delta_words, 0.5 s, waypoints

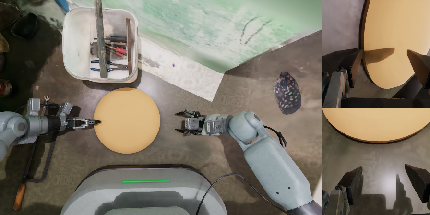R 130 831 -68, -65 76 0, 0 0 100, 64. L -219 838 -65, 72 70 0, 70 -72 0, 64. Camera 879, 8 100 -1, 100 -8 0

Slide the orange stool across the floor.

R right 50 down 10 tipaway 0 close 1 L right 45 tipaway 0 close 1
